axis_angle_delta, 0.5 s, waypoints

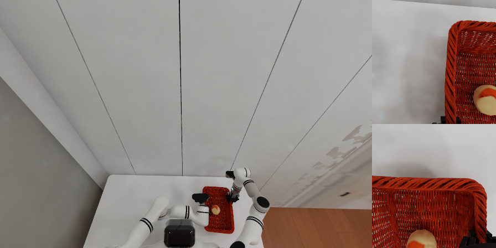R 342 -338 100, -18 7 -98, -5 -100 -6, 15. L 267 -146 98, 21 -9 -97, -5 -100 8, 16. Camera -59 -17 1320, 69 -1 -73, -1 -100 1

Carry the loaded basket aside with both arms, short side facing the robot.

right position: 0.7 0.2 -1.8; rotation: -0.02 -0.31 0.95 2.3; gripper: 0.0
left position: -0.6 -0.5 -1.6; rotation: -0.24 -0.07 0.97 1.9; gripper: 0.0
